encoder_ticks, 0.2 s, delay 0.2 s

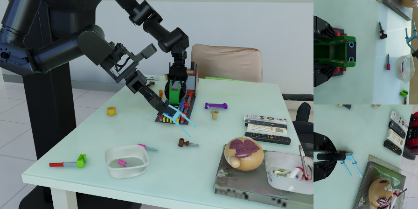R joints 14 -22 6 -137 -24 70 -8, 397 -189 160, 65 17 -74, 30 -95 5, 15. L joints -27 48 -57 -93 16 13 -45, 377 91 91, 4 -71 -71, -100 -7 1, 42. Camera 648 -1114 556, -26 89 -37, 96 28 0
2211,1799,2114,494,1775,2844,1954,15,1737,2596,1398,990,2226,2194,1541,42

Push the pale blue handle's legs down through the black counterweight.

1996,1818,2053,631,1256,3066,1619,0,1737,2596,1398,990,2226,2194,1541,0
